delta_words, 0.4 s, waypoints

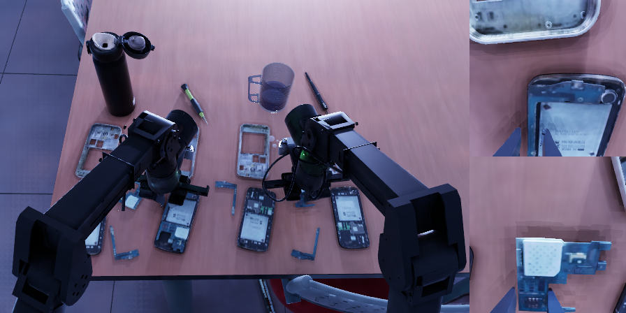R 189 839 406, 1 100 -1, 99 -1 13, 20. L -85 846 394, 1 100 -3, 98 -2 -21, 16. Camera 868, 5 86 51, 100 -6 0

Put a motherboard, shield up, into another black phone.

R left 1 up 10 tipleft 1 close 20 L right 0 tipaway 0 close 1
